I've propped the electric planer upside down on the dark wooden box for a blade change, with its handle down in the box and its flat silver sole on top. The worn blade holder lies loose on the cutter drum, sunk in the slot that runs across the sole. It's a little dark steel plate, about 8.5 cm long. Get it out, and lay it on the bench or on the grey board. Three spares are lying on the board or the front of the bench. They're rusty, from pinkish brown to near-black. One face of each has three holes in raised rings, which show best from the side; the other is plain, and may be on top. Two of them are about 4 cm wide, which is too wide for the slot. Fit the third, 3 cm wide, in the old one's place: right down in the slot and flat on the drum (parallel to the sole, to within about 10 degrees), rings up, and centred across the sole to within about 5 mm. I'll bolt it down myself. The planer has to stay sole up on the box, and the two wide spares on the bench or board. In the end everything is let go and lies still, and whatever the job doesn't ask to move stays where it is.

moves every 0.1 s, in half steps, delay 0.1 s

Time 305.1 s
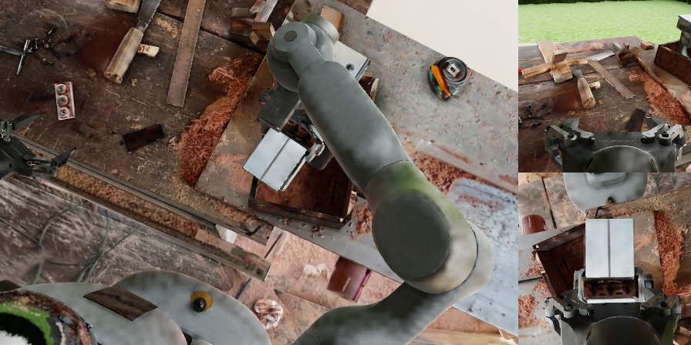C577 R512797337500600494418504558098e546683268 L400807343556555561575498434102e333762209

R501512497e513520502
R497508497
R497504499500500500473
R497502499500500500473
R497502499500500500481
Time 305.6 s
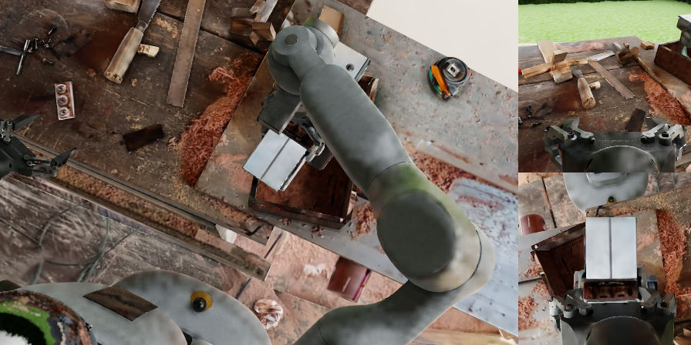C577 R513798337501600494418504558088e547685269 L400807343556555561575498434102e333762209

R497502499500500500486
R497502499500498500486
R497502499500498500486
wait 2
R497494499
R497486499
R508464493502498499490
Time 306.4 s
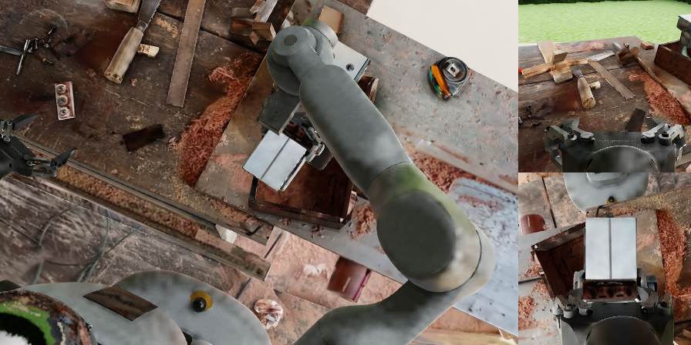C577 R512798336501600494418504557085e548685268 L400807343556555561575498434102e333762209

R523444492503496497490
R561456469507488495490
R594480449509478495490
R611494430508478493490
R608494429508478493490
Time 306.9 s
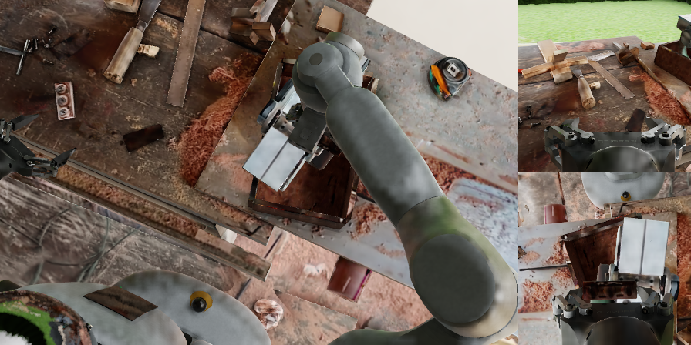C577 R530791327506600500411505546085e556681252 L400807343556555561575498434102e333762209

R606502430507474495490
R608514433505474496490
R603538437502474499490
R603552444497474499490
R616574443493470498490e446430528
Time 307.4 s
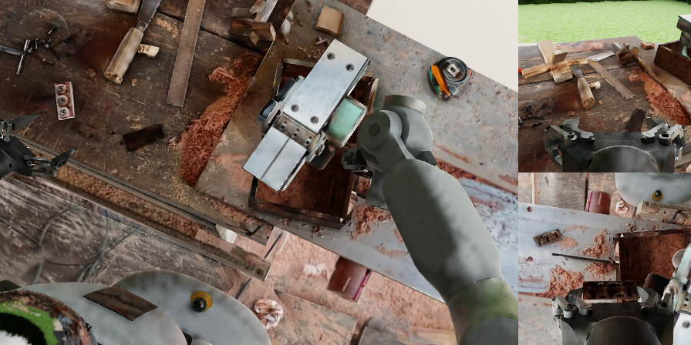C577 R550796315506600507403504525085e564679234 L400807343556555561575498434102e333762209

R617596443488470502490e488498532
R595614457482474504490
R568620477483480506490
R550620491486482509490
R547618496488484509490e490572591
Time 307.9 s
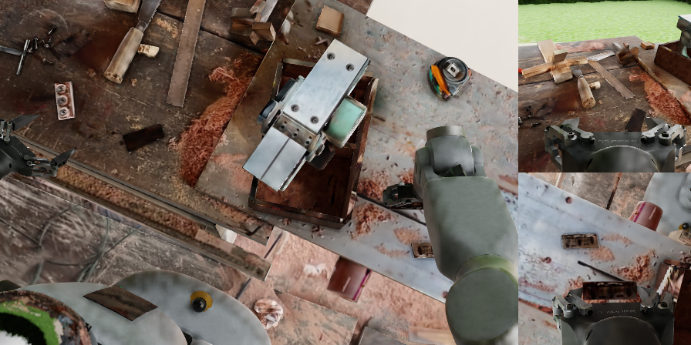C577 R571822306501600497400500499085e561682245 L400807343556555561575498434102e333762209

R532598501492490503490e474550588
R525576499496496495490
R511548500
R506528498e479510537
R505510507e472496540
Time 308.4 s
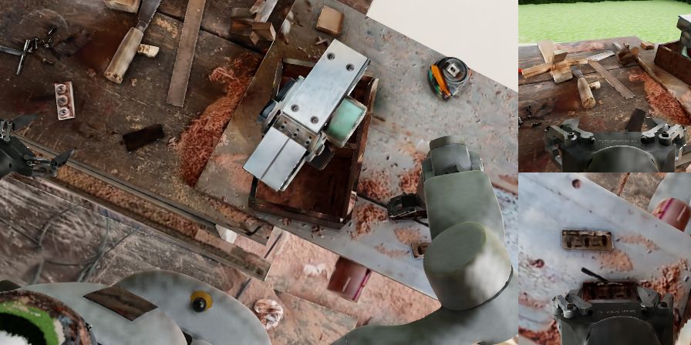C577 R575843305497600493400497493085e560695259 L400807343556555561575498434102e333762209

R509504501
R509504501
R509504501e493500509
R508504499
R508502499
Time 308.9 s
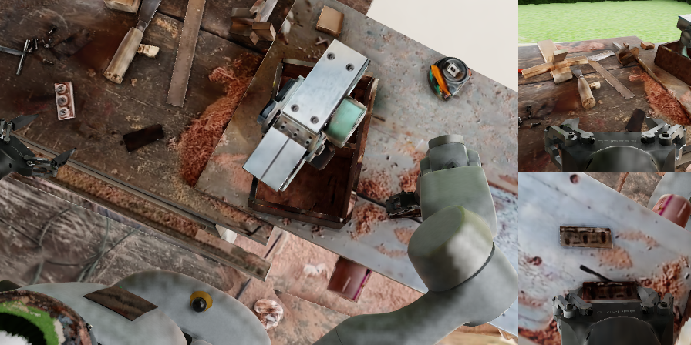C577 R575843306497600493400497493085e556694264 L400807343556555561575498434102e333762209

R508502499
R508504499
R508504499
R508502497
R506502498
R506504498
R508504497
R508502497
R506502498
R506502498499498498514
R508502497499498498512
R506494498500500500509
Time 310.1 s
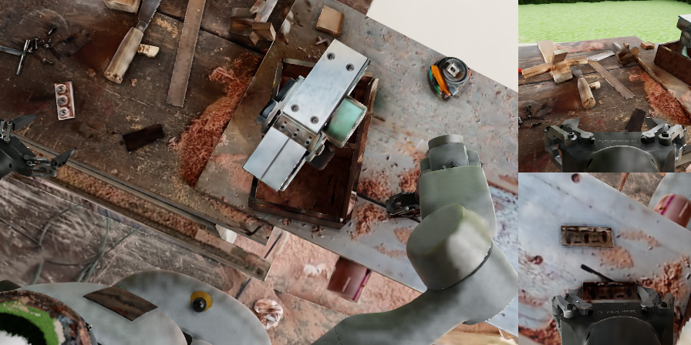C577 R575844306498600493400497492090e555693264 L400807343556555561575498434102e333762209

R503484501e477480519
R508462493e474460510
R517444481499496498500
R535462445504492499500
R549488412506490500500
